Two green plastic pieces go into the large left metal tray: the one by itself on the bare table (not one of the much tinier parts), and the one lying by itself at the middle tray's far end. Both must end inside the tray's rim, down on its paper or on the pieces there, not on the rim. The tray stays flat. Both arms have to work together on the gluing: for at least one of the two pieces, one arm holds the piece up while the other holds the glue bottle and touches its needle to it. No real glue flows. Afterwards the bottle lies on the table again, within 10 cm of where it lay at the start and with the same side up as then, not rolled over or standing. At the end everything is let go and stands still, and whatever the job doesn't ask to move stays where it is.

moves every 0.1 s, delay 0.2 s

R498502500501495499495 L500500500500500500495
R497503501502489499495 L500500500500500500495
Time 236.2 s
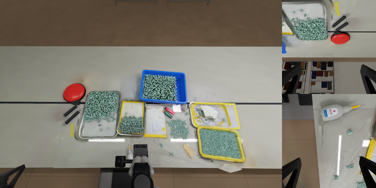C564 R497667242498600497498503600089e554579192 L391610242499581558400499501089e350608157

R495505502503484498494 L500500499500500500494
R496505504504483498494 L500500500500500500494
R494505503504481498494e494488504 L500500500500500500494
R495505503504481497494e493487505 L500500500500500500494
R495502508506481497494 L500500500500500500494
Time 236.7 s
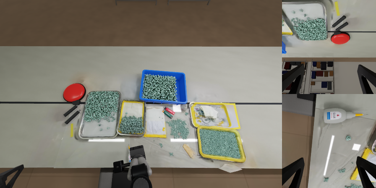C564 R494671241501600499474501596078e553578192 L391610242499581558400499501078e350608157

R493502509506480498494 L500500500500500500494
R494504505505481498494 L500500500500500500494
R495507501504481497494 L500500500500500500494
R495505504504481497494 L500500500500500500494
R494505504504481498494e494493507 L500500500500500500494
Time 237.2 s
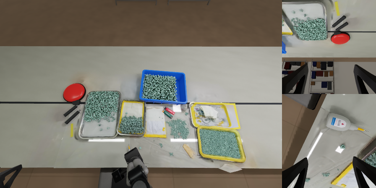C564 R491674242503600508441495580065e550575194 L391610242499581558400499501065e350608157

R494505504504481498494e493493507 L500500500500500500494
R494504506505480498495 L500500500500500500494
R493504506505480498500 L500500500500500500494
R494505505505481497500 L500500500500500500494
R494507502504481497500 L500500500500500500494
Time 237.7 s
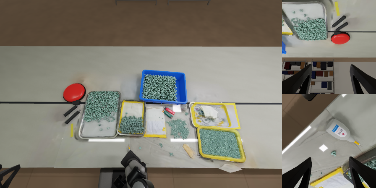C564 R489677243503599515419493559056e548574197 L391610242499581558400499501055e350608157

R493506503505481498500 L500500500500500500494
R494505504505481498500 L500500500500500500494
R495505503504482498500 L500500500500500500494
R497503504503488498500 L500500500500500500494
R497502503503489498500 L500500500500500500494
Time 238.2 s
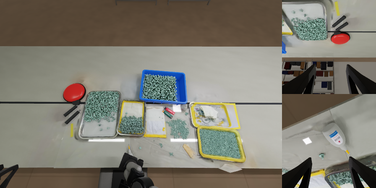C564 R486681243500598522405494530056e547574199 L391610242499581558400499501043e350608157

R496503502503487498500 L500500500500500500494
R496504502502487499500 L500500500500500500495
R498502503502493499500
R499501503502493499500
R498502502502491499500
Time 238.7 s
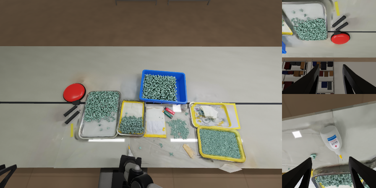C564 R484683243498597525401495512056e545575202 L391610242499581558400499501034e350608157

R498503503503490498500
R498503503503490498500
R497503502502490499500
R498503503502490499500
R499503502502489498500
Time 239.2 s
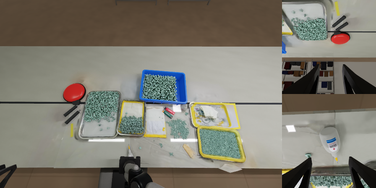C564 R483685243496596527400496497056e544575203 L391610242499581558400499501034e350608157

R499503502502490498500
R499503502503490499500
R499503502503490499500
R500503501502491498500
R500501503501495499500
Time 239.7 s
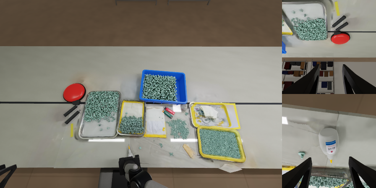C564 R482687243493595529402498481056e543575205 L391610242499581558400499501034e350608157

R500499503
R501499503
R501499503
R501499502
R500499502
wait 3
R500506500
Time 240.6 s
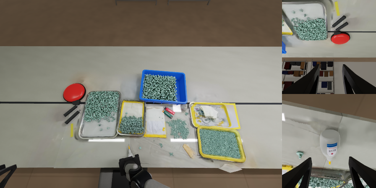C564 R482688244492595530403500476056e542576206 L391610242499581558400499501034e350608157

R500512501501499499500
R499512500
R498513498
R500515499
R500513498
R498510497
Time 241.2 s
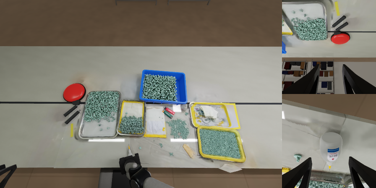C564 R482692245493595531403501475056e541578207 L391610242499581558400499501034e350608157

R498509498
R500507499500501501492
R499503498500501501492
R499501499500501500485
R500501499500501500485
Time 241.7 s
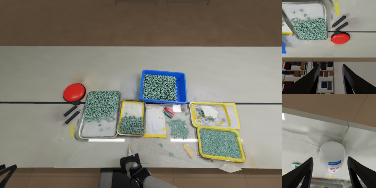C564 R482695244493595530403501475046e541581209 L391610242499581558400499501034e350608157

R499501498500501500485
R500501498500501500485
R500501498500501501485
R501502498499500500485
R500501498499500500492
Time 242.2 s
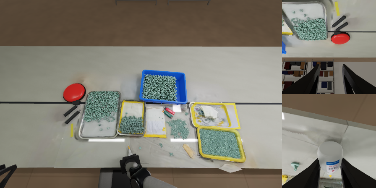C564 R482695245492595531403500475030e541581209 L391610242499581558400499501034e350608157

R500501498500500500492
R500494499500500500492
R501487498
R503478500500498500490
R508473505502496500490
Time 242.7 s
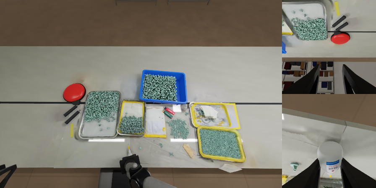C564 R481694243491595530403499475029e541580208 L391610242499581558400499501034e350608157

R513479505502495500490
R515488503502494500490
R516492503502494500490
R516492503502493500490
R512492504502495500490
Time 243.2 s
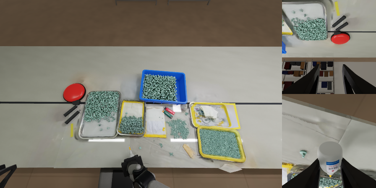C564 R486687243489595530406499467029e543573203 L391610242499581558400499501034e350608157

R514495504502496500490
R516498504502495500490
R520499503501494500490
R519498504502494500490
R519497505502494500490
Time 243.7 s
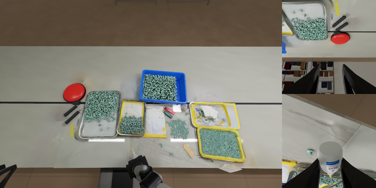C564 R492686242483594530410498456029e545570199 L391610242499581558400499501034e350608157

R516498504502495500490
R516497505502495500490
R517497504502495500490e507500489
R519497504502494500490e507500488
R519499501501495500490
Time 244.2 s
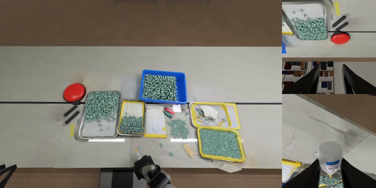C564 R499686242480593530415499448029e546569197 L391610242499581558400499501034e350608157

R517500502502494500490
R517499503502495500490
R517498503502495501490
R517498504502495501490
R518498504502494500490
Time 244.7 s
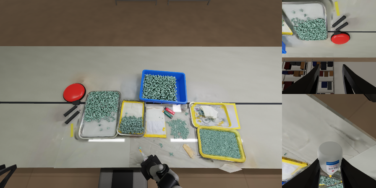C564 R506687241475593529421498439029e548569193 L391610242499581558400499501034e350608157

R517498504502494500490
R517497504503494501490e505501492
R516497505503495501490e504501492
R516499502502496500490
R514498503502495500490
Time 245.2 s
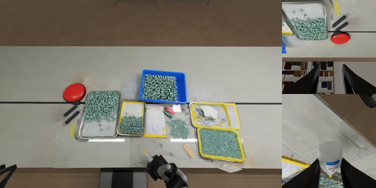C564 R514687241471592528428499430029e549569191 L391610242499581558400499501034e350608157

R513497503502496501490
R513498503501497501490
R511499502501496500490
R510499502501496500490
R508498502501497500490
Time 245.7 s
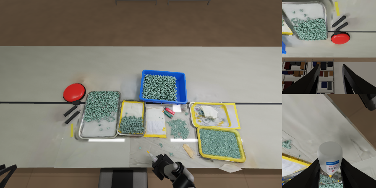C564 R519687242468591527434499425029e549569190 L391610242499581558400499501034e350608157

R508499501501498500490
R506498502
R507498502501498500490e496496503
R507498502e496496504
R505496506502498500490
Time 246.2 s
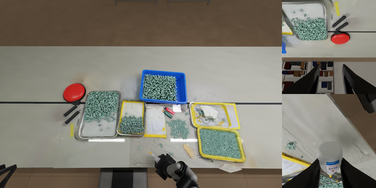C564 R522688240467591526436499423029e549569190 L391610242500581558400499501034e350608157

R502494510503497501490
R504496507502497501490
R505497505501497500490
R504497505501497501490
R504497505502497501490
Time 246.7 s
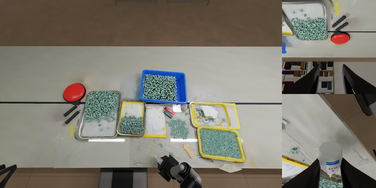C564 R525688240467591525438499421029e549569191 L391610242500581558400499501034e350608157

R504498504502497500490
R504498504
R505498503501498500490
R503498503e496498505
R500498503e496498505
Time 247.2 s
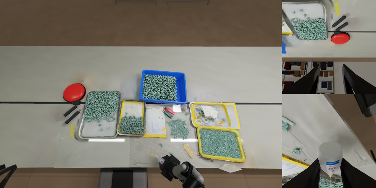C564 R527688240465590525441500419029e548569191 L391610242500581558400499501034e350608157

R499497505
R499496507
R499495507
R500496506
R500498503
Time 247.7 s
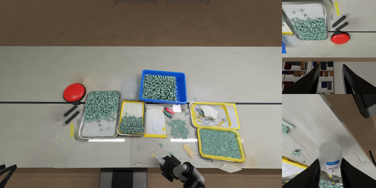C564 R527688240465590525442500419029e548569192 L391610242500581558400499501034e350608157

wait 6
L499500500e500501499
L497500502500499499500e500501499
L494500504500497498500e500503500
L490500506501496496500e500504500
L486499509502495495500e501505500
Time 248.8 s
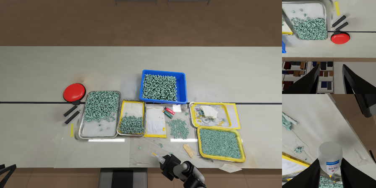C564 R527687241465590525442500418029e548568192 L390610243500582558400501500034e350608157

L483499511501494494500e501506500
L481500512501493493500e500507502
L478499514502492492500e501509502
L476501515502491490500e501511502
L475502516501491489500e502511503
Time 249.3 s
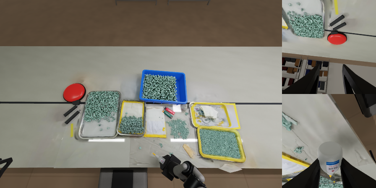C564 R527687241465590525442500418029e548568192 L382611248503581558401510490034e350611158

L474505517501491489500e502513505
L474507518502491488500e503514506
L475510519502491487500e504516506
L476513520501491486500e504516509
L479516522500491485500e505517511
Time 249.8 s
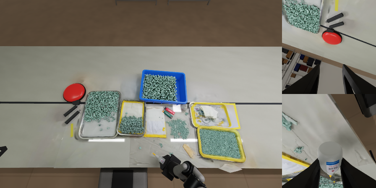C564 R527687241465590525442500418029e548568192 L370615257510580559408530476034e351617161

L483518523500492485500e506517513
L488522525500493485500e507518515
L494526527500495485500e508518517
L502528529499496484500e509518520
L510529530498497485500e510517523
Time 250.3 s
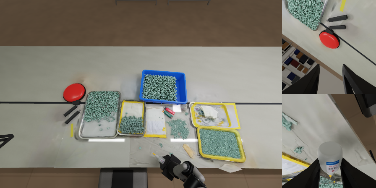C564 R527687241465590525442500418029e548568192 L363630270525577558423553463034e354626169

L519530532498499485500e512516525
L529530534498502486500e513515528
L539529534498503487500e515513530
L550525534498505489500e516511532
L560523533497508490500e518508534
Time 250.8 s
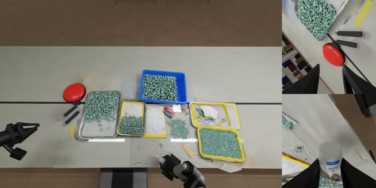C564 R527687241465590525442500418029e548568192 L377649285544574551437566460034e360633181

L568520530497510491500e519506536
L575515527498511493500e521503536
L582512522499513495500e522500536
L587509515499514497500e523497536
L589506509500516499500e524494535
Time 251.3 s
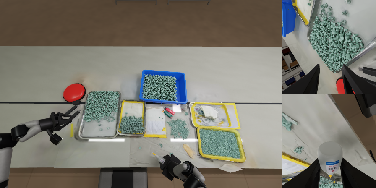C564 R527687241465590525442500418029e548568192 L410661295560571536438570466034e369635196

L589503502501517501500e525491535
L588502495502518503500e526489534
L585501489503519505500e527487532
L581502483504520507500e527485530
L575503478506520508500e527483527
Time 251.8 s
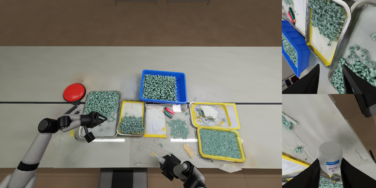C564 R527687241465590525442500418029e548568192 L458668290564575513425566489034e382631213

L567504474507520508500e526482524
L558507471508519509500e525481522
L550509471509519511500e524480519
L542510471510519511500e525479518
L534511473511518511500e523479515
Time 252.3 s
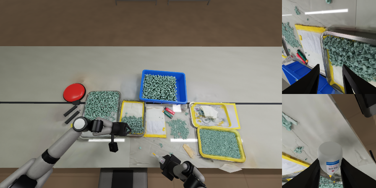C564 R527687241465590525442500418029e548568192 L487675274552585501417550524034e394622224

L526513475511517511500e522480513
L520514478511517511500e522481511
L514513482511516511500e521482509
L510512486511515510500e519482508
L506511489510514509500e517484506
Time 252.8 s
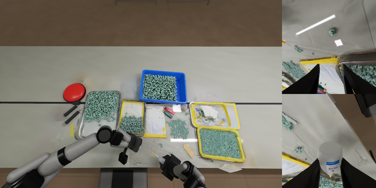C564 R527687241465590525442500418029e548568192 L496684261534594503421526556034e405614229

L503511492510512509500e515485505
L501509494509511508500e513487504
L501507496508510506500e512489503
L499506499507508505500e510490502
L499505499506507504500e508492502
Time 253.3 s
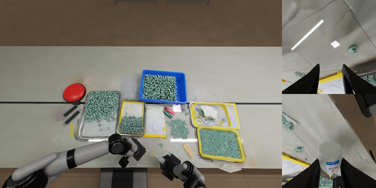C564 R527687241465590525442500418029e548568192 L496690257522597511431508572034e411608231

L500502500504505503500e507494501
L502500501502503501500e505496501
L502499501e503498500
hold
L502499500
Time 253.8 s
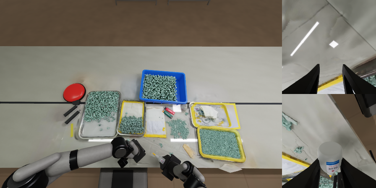C564 R527687241465590525442500418029e548568192 L495692256518597514435501576034e413606232

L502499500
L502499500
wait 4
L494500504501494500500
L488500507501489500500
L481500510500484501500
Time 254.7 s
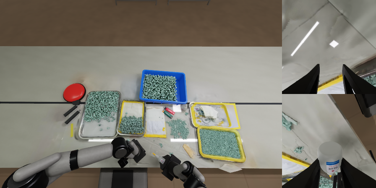C564 R527687241465590525442500418029e548568192 L496691257519597516435500576034e412605232

L475502513499481501500
L475500514499479500500
L477501511499481500500
L483503507499488501500
L486502505499490501500
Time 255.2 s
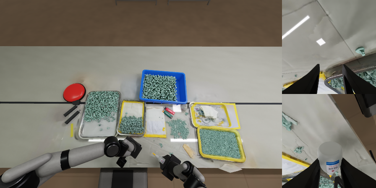C564 R527687241465590525442500418029e548568192 L486690263513597522415500553034e405606231

L488500505499489500500
L487501505499489500500
L488502504499491500500
L493502501499495500500
L494501501499495500500
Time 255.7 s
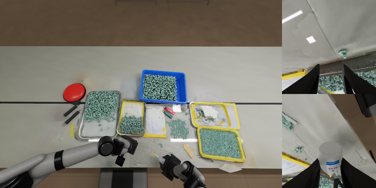C564 R527687241465590525442500418029e548568192 L481691266510597524408499540034e400606230

L493501502499494500500
L492501503499494501500
L491501503499494501500
L493501501499494500500
L495501500499496500500
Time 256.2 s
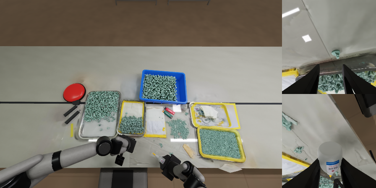C564 R527687241465590525442500418029e548568192 L479690268508597524406499533034e398607230

L497502499
L498501499
L498501498
L498501498
L498501499
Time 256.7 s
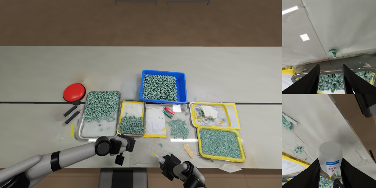C564 R527687241465590525442500418029e548568192 L478691268507597524405499530034e397607229

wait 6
L498504501
L497509501
L497512501499500499500
L498512501
L500510501
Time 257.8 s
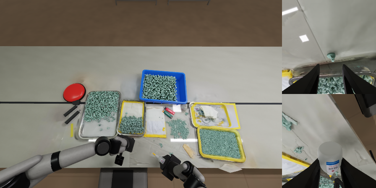C564 R527687241465590525442500418029e548568192 L476694268507597523404500528034e397608229

L501508500
L501506500
L503504499
L503502500501502500495
L502501500500501500495
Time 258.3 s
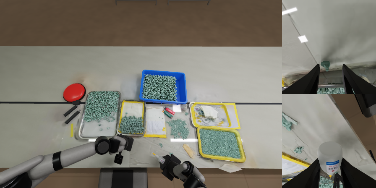C564 R527687241465590525442500418029e548568192 L475697268507597523404500528034e397610228

L503501499500501500494
L502501499500501500494
L502500499500501500494
L501500499500501500494
L501500500500501500494
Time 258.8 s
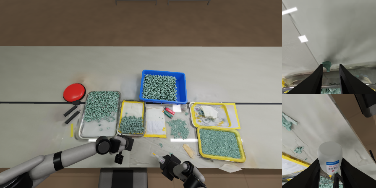C564 R527687241465590525442500418029e548568192 L476697268506597523404500528022e398610228

L501501500500501500494
L500500501501500500494
L500500501501500500494
L499500500500500500495
L500499501500500500495
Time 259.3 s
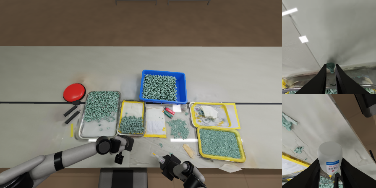C564 R527687241465590525442500418029e548568192 L476697268506597523404500529011e398610228

L500499501500500500495
L500500500500500500495
L500500500500500500495
L500494500500501497507
L501488500499503495500
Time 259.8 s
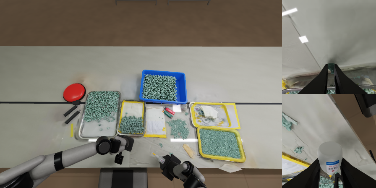C564 R527687241465590525442500418029e548568192 L476697268506597523404499529010e398610228

L499488500499503495500
L499487503499504494500
L503486500498507491500
L504486500498507490500
R498500501 L505487501499506491500
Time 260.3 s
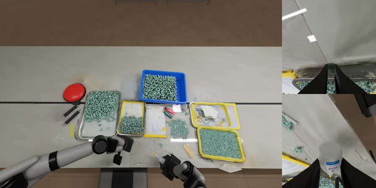C564 R527687241465590525442500418029e548568192 L479691267522596518408514538010e394608228

R497499502 L506489499499507491500
R496498503 L509489497498508490500
R496497503 L510490498498507489500
R495498503 L510492498498507490500
R494498503 L510494497498507490500
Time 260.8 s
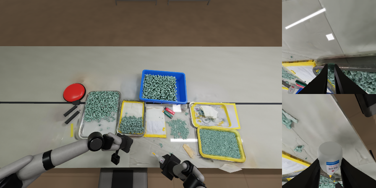C564 R526687242465590526442501418029e547568192 L484685266542590511418532548010e392607228

R495499502 L506499497499504494500
R496499502 L507499496498504494500
R496499501 L511497495498506492500
R495498502 L512497496498507491500
R495498501 L510498496498505493500
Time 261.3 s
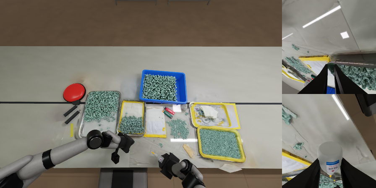C564 R525686242465590525442500418029e547568193 L488683264555584504429544554010e392608228

R496498501 L509498496498504494500
R497499501 L509498497499505494500
R497499501 L510498496499505493500
R497499501 L510499496498504494500
R497499501 L509499497498504495500
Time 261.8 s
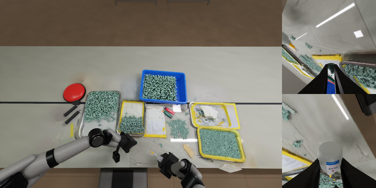C564 R524686243465590525442500418029e547568193 L492681263564576497439554559010e394610228

R497500501 L508499497499504495500
R497500501 L508498497499503495500
R497500500 L506499498499503496500
R498500500 L506499499499503496500
R499500500 L507498499500502496500
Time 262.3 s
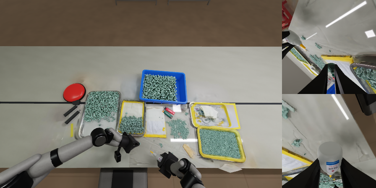C564 R523686243465590525442500418029e547567193 L495681261570571492447559561010e397612228

R500499501 L506499498499502496500
L506499498499502496500
L506499499500502497500
L506498499500502496500e504510498
L506498499499502496500e504512497
